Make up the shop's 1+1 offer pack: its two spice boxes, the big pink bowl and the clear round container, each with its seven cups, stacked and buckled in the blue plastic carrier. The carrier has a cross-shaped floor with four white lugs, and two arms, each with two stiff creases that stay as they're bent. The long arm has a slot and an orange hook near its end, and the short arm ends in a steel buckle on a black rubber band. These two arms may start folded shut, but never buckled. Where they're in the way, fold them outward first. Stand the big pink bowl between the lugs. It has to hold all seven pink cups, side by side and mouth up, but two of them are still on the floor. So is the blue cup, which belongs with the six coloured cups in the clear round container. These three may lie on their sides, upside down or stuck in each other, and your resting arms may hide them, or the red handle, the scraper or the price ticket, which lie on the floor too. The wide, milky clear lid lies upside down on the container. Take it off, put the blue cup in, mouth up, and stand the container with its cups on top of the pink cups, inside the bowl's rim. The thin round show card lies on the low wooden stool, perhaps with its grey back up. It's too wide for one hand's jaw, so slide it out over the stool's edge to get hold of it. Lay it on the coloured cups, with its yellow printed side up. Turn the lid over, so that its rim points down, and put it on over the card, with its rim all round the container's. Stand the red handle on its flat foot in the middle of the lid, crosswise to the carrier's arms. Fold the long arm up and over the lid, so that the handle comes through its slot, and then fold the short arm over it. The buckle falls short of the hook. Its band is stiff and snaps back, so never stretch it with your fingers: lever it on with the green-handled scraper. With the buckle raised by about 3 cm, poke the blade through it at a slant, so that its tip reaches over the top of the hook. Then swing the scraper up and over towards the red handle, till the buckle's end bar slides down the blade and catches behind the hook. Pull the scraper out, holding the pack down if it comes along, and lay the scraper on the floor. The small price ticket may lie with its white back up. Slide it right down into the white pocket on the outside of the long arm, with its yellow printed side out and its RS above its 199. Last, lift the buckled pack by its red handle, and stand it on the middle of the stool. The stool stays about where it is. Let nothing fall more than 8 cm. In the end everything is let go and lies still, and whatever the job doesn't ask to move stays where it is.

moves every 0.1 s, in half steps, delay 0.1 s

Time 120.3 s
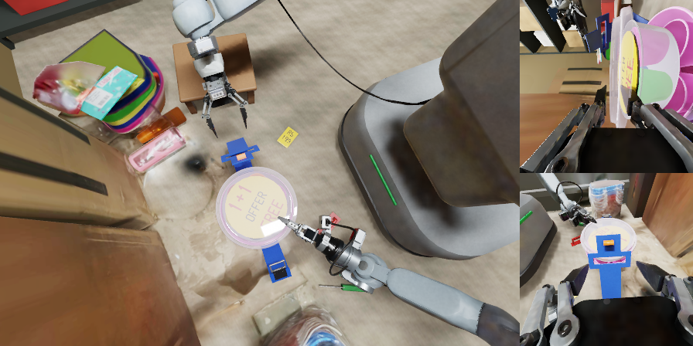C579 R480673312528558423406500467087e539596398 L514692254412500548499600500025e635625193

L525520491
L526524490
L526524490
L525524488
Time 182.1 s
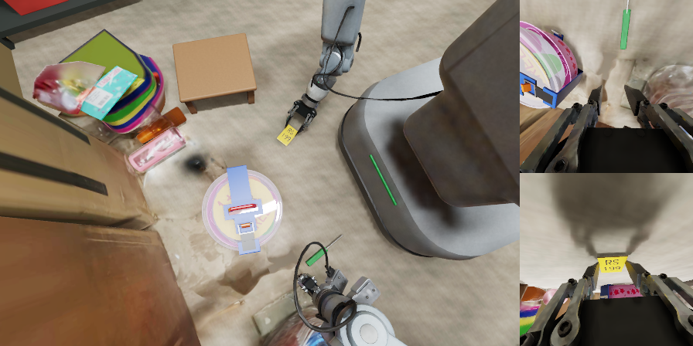C579 R530733339460577450578500437049e547589406 L530695209479598508563519425039e617589158

R496458489493520474490
R476464470489532460490
R452456447484536459490e491460512
R447458447484536459490e494466510
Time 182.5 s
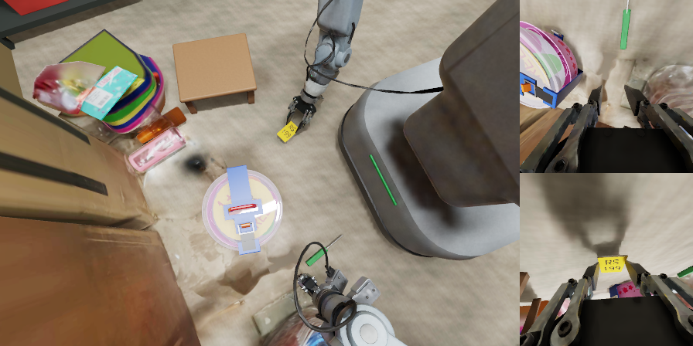C579 R529727339470583454563481425049e544581409 L530695209479598508563519425039e617589158

R448460451484536459490
R448460451486536458490
R444460453486538459490
R443460452486538459490
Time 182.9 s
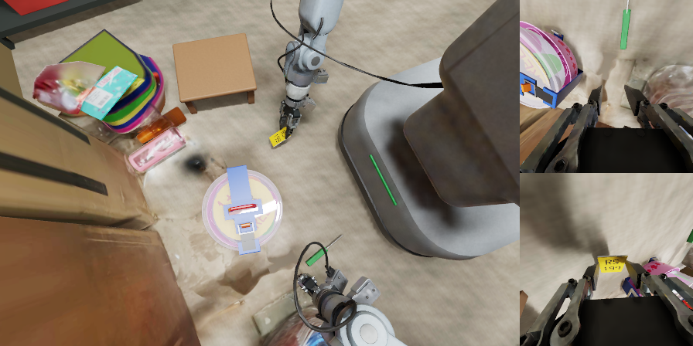C579 R521720330485587452529458414049e542576410 L530695209479598508563519425039e617589158

R445462455486536459490
R440464458486538459490
R443468459488538458490
R443468459488536458490
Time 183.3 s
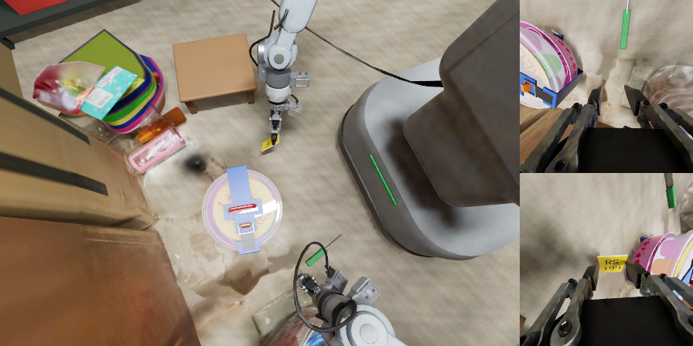C579 R512713322500584447487447416049e540577408 L530695209479598508563519425039e617589158

R442468461489536460490
R443472463489538460490
R448472465489536460490
R449474467492534461490
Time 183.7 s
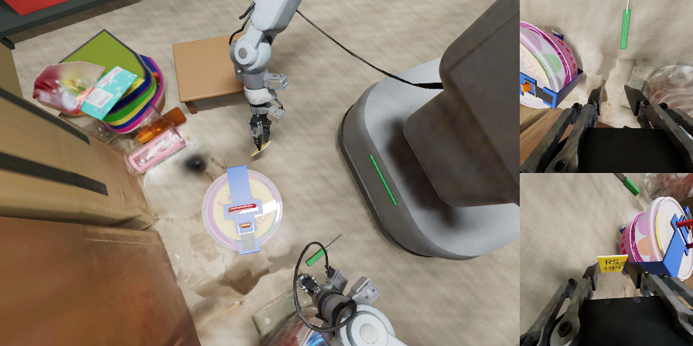C579 R502706314511578438448451430049e537582404 L530695209479598508563519425039e617589158

R447474467492534461490
R451474466490534462490
R451476470490536462490
R450476468491536459490
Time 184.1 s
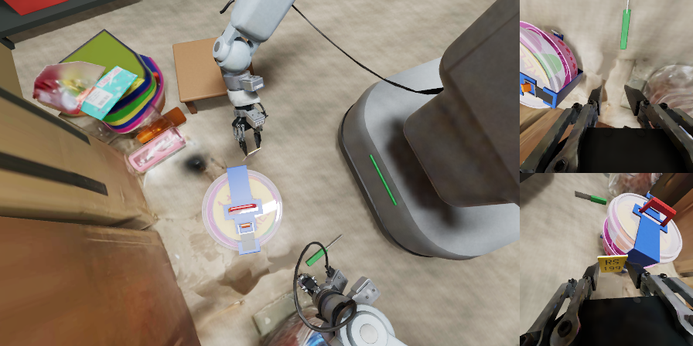C579 R493700306517568429420467450049e533587399 L530695209479598508563519425039e617589158

R449476467490536457490
R450474464489538456490
R461482476492530465490e501530481
R472488483496520477490e504524486
